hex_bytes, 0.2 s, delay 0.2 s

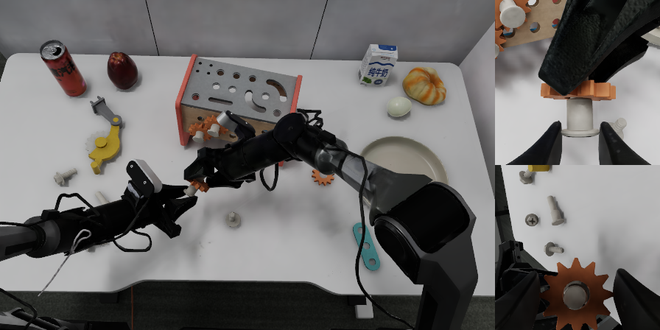R -72 721 300, -77 63 -8, 63 78 2, 51. L -99 738 267, 73 50 46, 63 -23 -74, 24. Camera 851, 2 91 41, 100 -3 0

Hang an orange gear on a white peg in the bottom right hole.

7DD8018347FA7DB7ECE80800800800800800800FFF
